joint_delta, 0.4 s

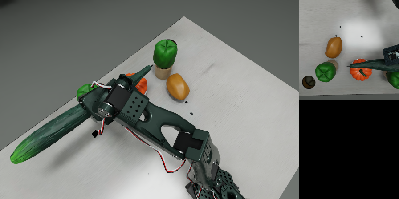R joints -25 26 -52 85 -17, 281 126 175, 47 22 -85, -87 -3 -49, 34. Camera 74 139 553, 34 -30 -89, -64 -77 2

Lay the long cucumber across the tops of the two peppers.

R608514500425615496
